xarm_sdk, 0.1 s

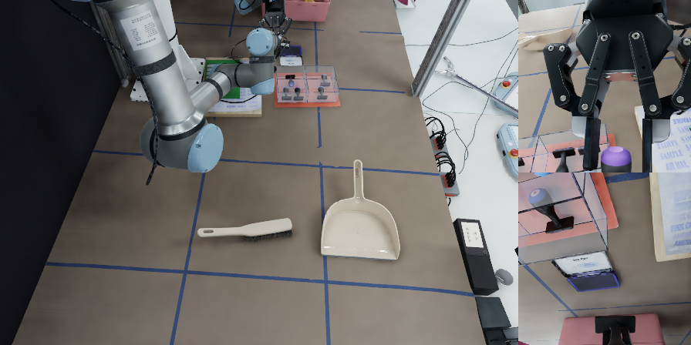R 414 27 179, 15 81 -57, -98 18 0, 38. L 418 54 159, 8 -80 -60, -99 1 -14, 14. Camera 417 -1132 1000, -3 57 -82, 100 6 1
right.set_servo_cartesian([413.7, 27.2, 179.0, -179.9, 55.0, -100.3])
right.set_gripper_position(365)
left.set_servo_cartesian([418.3, 54.3, 159.5, -167.2, -52.0, -100.5])
left.set_gripper_position(135)

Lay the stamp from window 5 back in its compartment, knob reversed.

right.set_servo_cartesian([411.1, -11.9, 203.3, -178.4, 52.3, -98.6])
right.set_gripper_position(366)
left.set_servo_cartesian([418.3, 54.3, 159.5, -167.2, -51.9, -100.5])
left.set_gripper_position(0)
